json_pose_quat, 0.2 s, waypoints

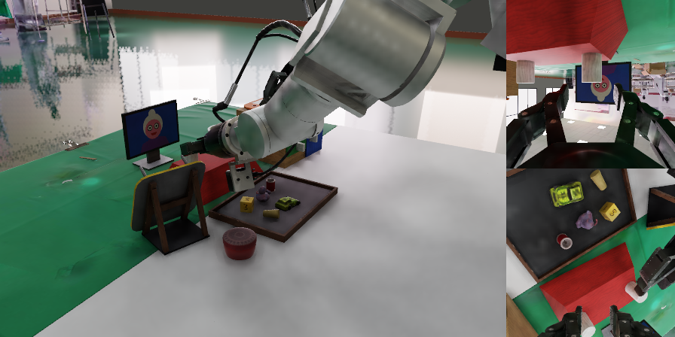R 440 -58 181, 53 21 -82, 36 82 44, 34. L 547 72 121, 81 -43 -41, 47 88 0, 57. Camera -96 820 501, 50 -76 -40, -84 -55 0
{"right": {"position": [0.440, -0.058, 0.181], "rotation": [0.243, 0.239, 0.924, 0.175], "gripper": 0.034}, "left": {"position": [0.547, 0.072, 0.121], "rotation": [0.528, 0.202, 0.814, -0.130], "gripper": 0.057}}

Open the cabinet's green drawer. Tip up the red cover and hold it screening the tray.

{"right": {"position": [0.414, -0.117, 0.139], "rotation": [0.290, 0.170, 0.935, 0.109]}, "left": {"gripper": 0.058}}
